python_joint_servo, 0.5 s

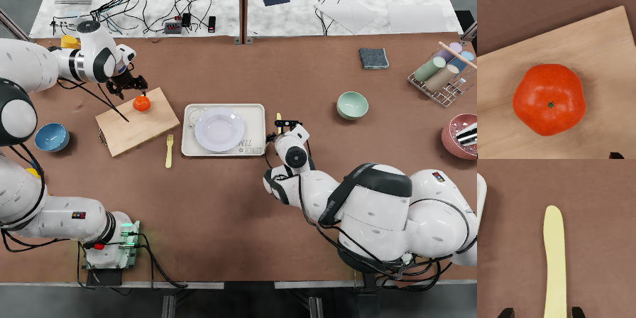R joints 107 47 -41 -137 59 190 21, 407 -152 21, 63 0 -78, 0 -100 0, 44. L joints -2 10 -4 -128 2 138 -18, 539 476 137, 0 0 -100, 18 -98 0, 90. Camera -97 20 1040, 36 1 -93, 0 -100 -1
right.servo_j([1.866, 0.828, -0.714, -2.386, 1.022, 3.322, 0.371])
right.gripper.move(0.044)
left.servo_j([-0.033, 0.183, -0.073, -2.231, 0.036, 2.417, -0.319])
left.gripper.move(0.090)

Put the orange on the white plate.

right.servo_j([1.867, 0.814, -0.716, -2.396, 1.020, 3.321, 0.368])
